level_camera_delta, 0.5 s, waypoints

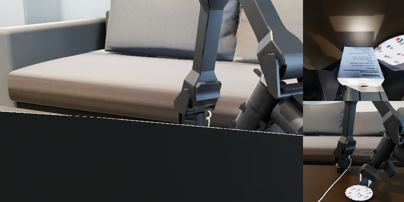R 156 326 725, -32 89 32, -69 1 -73, 56. Camera 351, 0 27 96, 100 0 0

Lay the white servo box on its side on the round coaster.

R448500447500499502498
